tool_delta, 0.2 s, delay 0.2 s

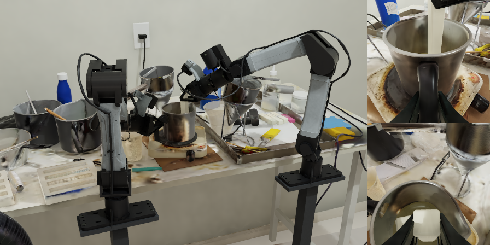R 4 475 1375, -71 55 44, 49 -5 87, 23. L -87 546 1305, 68 29 67, 70 -2 -71, 17. Camera 675, 0 38 92, 100 0 0

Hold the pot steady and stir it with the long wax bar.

R500506500499500501477 L500500500500500500483
